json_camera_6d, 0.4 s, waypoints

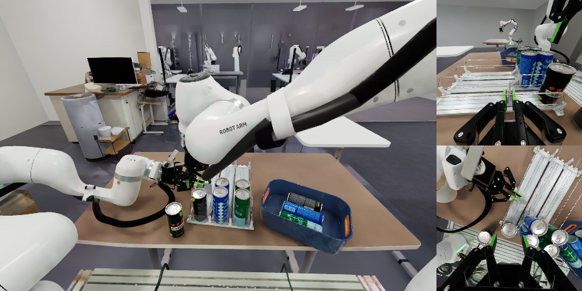R -65 122 597, -5 77 63, 96 -14 25, 67. L -74 164 764, 97 26 -4, -16 46 -87, 13. Camera 569, -1 -88 -47
{"right": {"position": [-0.065, 0.122, 0.597], "rotation": [-0.284, -0.616, 0.735, 0.958, -0.145, 0.249], "gripper": 0.067}, "left": {"position": [-0.074, 0.164, 0.764], "rotation": [0.206, -0.850, -0.485, -0.159, 0.460, -0.874], "gripper": 0.013}}

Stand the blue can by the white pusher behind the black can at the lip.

{"right": {"position": [0.014, 0.096, 0.635], "rotation": [-0.286, -0.616, 0.734, 0.957, -0.142, 0.253], "gripper": 0.067}, "left": {"position": [-0.074, 0.164, 0.764], "rotation": [0.206, -0.850, -0.485, -0.160, 0.460, -0.874], "gripper": 0.012}}
